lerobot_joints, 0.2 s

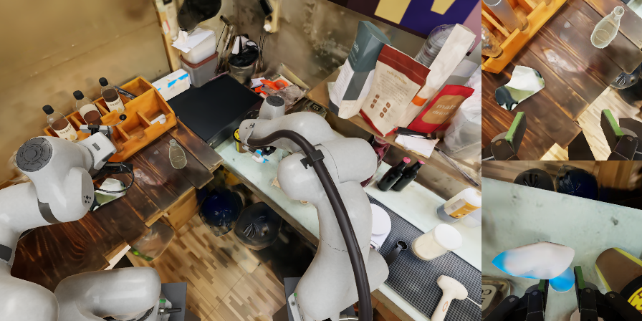R joints 24 25 -11 -115 16 142 -142, 606 -147 93, 5 11 -99, 56 82 12, 29. L joints 4 -63 5 -161 2 125 11, 344 349 384, 46 0 -89, -4 -100 -2, 86. Camera -127 -23 1100, 57 -3 -82, -4 -100 1
{"right_j1.pos": 24.3, "right_j2.pos": 24.7, "right_j3.pos": -11.1, "right_j4.pos": -114.8, "right_j5.pos": 16.2, "right_j6.pos": 142.2, "right_j7.pos": -142.0, "right_grip.pos": 34, "left_j1.pos": 3.9, "left_j2.pos": -63.2, "left_j3.pos": 5.4, "left_j4.pos": -161.1, "left_j5.pos": 1.7, "left_j6.pos": 125.3, "left_j7.pos": 11.0, "left_grip.pos": 100}

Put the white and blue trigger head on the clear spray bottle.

{"right_j1.pos": 24.5, "right_j2.pos": 20.1, "right_j3.pos": -11.6, "right_j4.pos": -111.9, "right_j5.pos": 15.8, "right_j6.pos": 131.3, "right_j7.pos": -138.4, "right_grip.pos": 0, "left_j1.pos": 3.9, "left_j2.pos": -63.2, "left_j3.pos": 5.4, "left_j4.pos": -161.1, "left_j5.pos": 1.7, "left_j6.pos": 125.3, "left_j7.pos": 11.0, "left_grip.pos": 100}
